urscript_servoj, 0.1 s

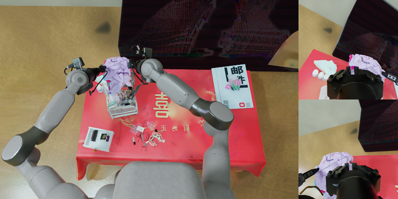R joints 12 79 -50 58 119 -29 32, 733 123 367, 53 46 -71, 19 -88 -43, 9. L joints 5 -41 27 -82 -120 27 -40, 707 253 370, 68 -20 -71, 19 -88 43, 9. Camera 63 -20 1426, 39 2 -92, 3 -100 -1
servoj([0.2063, 1.3757, -0.8677, 1.0137, 2.0828, -0.5016, 0.5671]) # right
rq_move(229) # right
servoj([0.0921, -0.7137, 0.4756, -1.4392, -2.0921, 0.4794, -0.6981]) # left
rq_move(228) # left

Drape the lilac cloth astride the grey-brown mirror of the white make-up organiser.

rq_move(255) # right
servoj([0.0913, -0.7156, 0.4839, -1.4350, -2.0913, 0.4815, -0.7018]) # left
rq_move(255) # left
